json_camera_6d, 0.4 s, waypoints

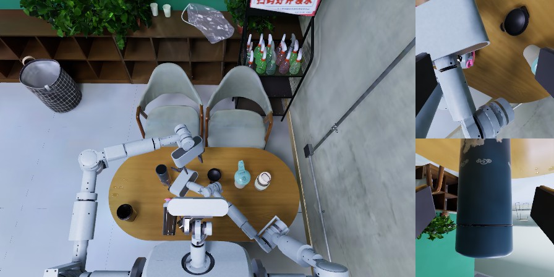R -224 214 1405, -72 -16 68, -53 76 -38, 88. L -73 137 1233, 11 56 82, 77 -57 28, 87. Camera 1526, 0 -46 -89
{"right": {"position": [-0.224, 0.214, 1.405], "rotation": [0.449, 0.634, 0.630, -0.531, 0.756, -0.383], "gripper": 0.088}, "left": {"position": [-0.073, 0.137, 1.233], "rotation": [-0.625, -0.602, 0.497, 0.773, -0.568, 0.284], "gripper": 0.087}}

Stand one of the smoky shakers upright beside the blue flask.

{"right": {"position": [-0.220, 0.214, 1.400], "rotation": [0.443, 0.642, 0.626, -0.532, 0.750, -0.393], "gripper": 0.088}, "left": {"position": [-0.073, 0.137, 1.233], "rotation": [-0.621, -0.597, 0.508, 0.775, -0.566, 0.281], "gripper": 0.088}}
